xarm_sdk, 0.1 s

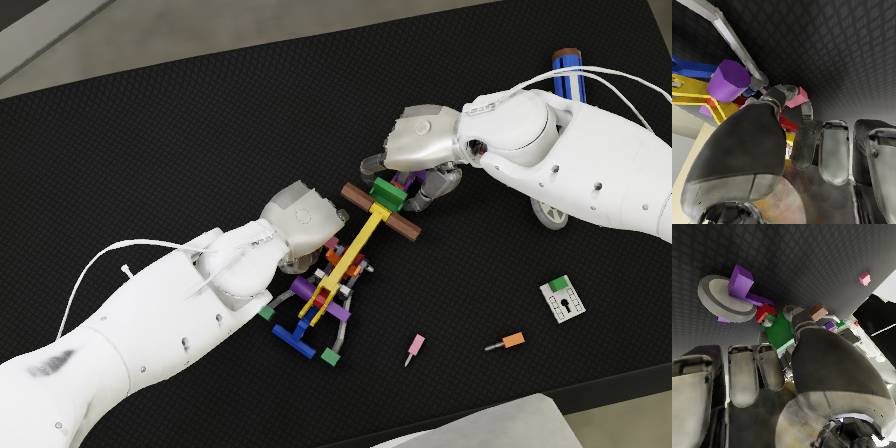R 493 -88 57, -16 21 -96, -77 -64 -1, 45, tips -47 -71 198, -46 -129 200, -20 -77 100, 0 -78 94, 18 -84 82. L 460 28 24, 10 -13 -99, 72 -68 16, 15, tips -41 84 191, -41 109 192, -22 77 101, -3 78 96, 16 84 85. Camera 239 62 940, 25 -6 -97, -24 -97 0
right.set_servo_cartesian([493.3, -88.3, 57.4, -179.3, 15.3, -50.0])
right.set_gripper_position(404)
right.move_thumb(-47.1, -71.2, 198.2)
right.move_index(-45.8, -128.5, 199.6)
right.move_middle(-20.2, -77.0, 100.2)
right.move_ring(-0.4, -78.4, 94.4)
right.move_little(17.6, -84.4, 81.9)
left.set_servo_cartesian([460.0, 27.5, 23.6, 170.7, 1.5, 46.3])
left.set_gripper_position(136)
left.move_thumb(-40.8, 84.3, 190.9)
left.move_index(-40.7, 109.2, 192.1)
left.move_middle(-22.1, 76.9, 101.4)
left.move_ring(-3.4, 78.4, 96.2)
left.move_little(16.0, 83.7, 84.9)

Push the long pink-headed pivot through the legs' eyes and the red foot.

right.set_servo_cartesian([492.4, -89.4, 55.6, -179.7, 15.1, -50.1])
right.set_gripper_position(0)
right.move_thumb(-47.1, -70.9, 198.2)
right.move_index(-45.7, -128.3, 199.5)
right.move_ring(-0.5, -78.4, 94.3)
right.move_little(17.7, -84.3, 82.0)
left.set_servo_cartesian([458.1, 26.2, 23.6, 170.9, 1.4, 46.2])
left.set_gripper_position(0)
left.move_thumb(-40.9, 84.1, 191.0)
left.move_index(-40.7, 109.1, 192.0)
left.move_ring(-3.5, 78.4, 96.0)
